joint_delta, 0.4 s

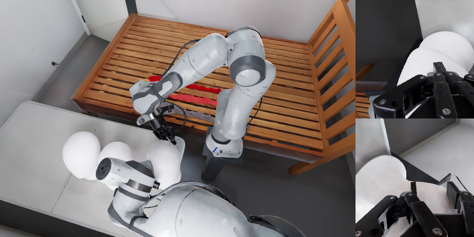R joints 16 -9 -9 -149 28 100 -83, 250 -147 404, -60 41 -69, -74 6 67, 45. L joints 6 -21 -37 -150 -33 114 94, 265 60 407, -33 -17 -93, 93 -22 -29, 0. Camera 117 213 1290, 13 -50 -86, -97 -26 0

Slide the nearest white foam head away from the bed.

R507395522386630593604499 L522591507583606476617501
